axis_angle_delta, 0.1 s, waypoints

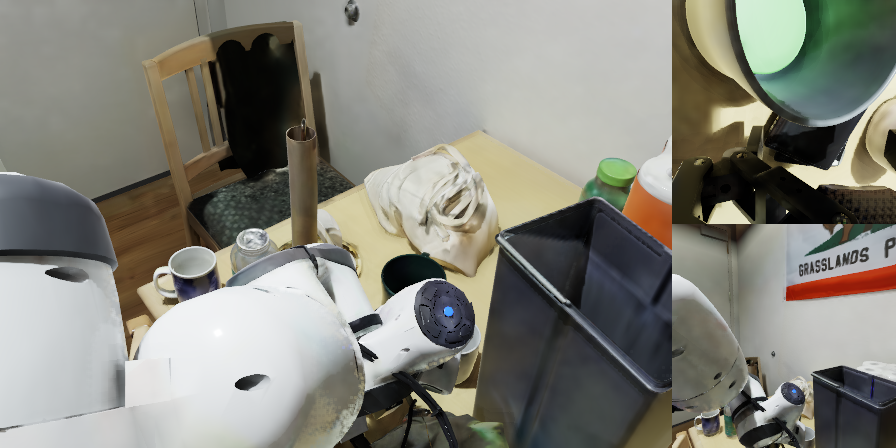R 536 3 46, 5 50 -87, 10 86 50, 84. Camera 208 -417 782, 44 62 -65, 81 -58 0

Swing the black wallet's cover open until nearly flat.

position: 1.4 -1.2 0.2; rotation: -0.48 -0.09 -0.87 2.1; gripper: 8.5
